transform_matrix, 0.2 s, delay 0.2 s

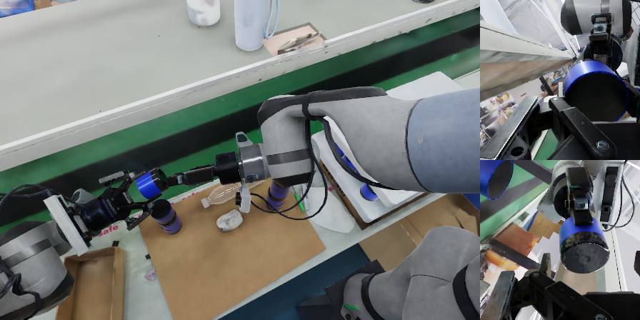R 446 74 305, 26 96 -8, -50 20 84, 88. L 459 120 296, -1 -97 26, -87 -12 -48, 59. Camera 138 40 852, 45 -22 -87, -43 -90 0
right matrix: -0.828 -0.497 0.258 0.446 0.180 0.201 0.963 0.074 -0.530 0.844 -0.077 0.305; gripper: 0.088
left matrix: -0.493 -0.870 -0.006 0.459 0.231 -0.124 -0.965 0.120 0.839 -0.477 0.262 0.296; gripper: 0.059

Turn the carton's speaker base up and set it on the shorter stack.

right matrix: -0.827 -0.495 0.267 0.453 0.177 0.221 0.959 0.089 -0.534 0.840 -0.095 0.301
left matrix: -0.493 -0.870 -0.004 0.459 0.231 -0.127 -0.965 0.120 0.839 -0.477 0.263 0.297; gripper: 0.019
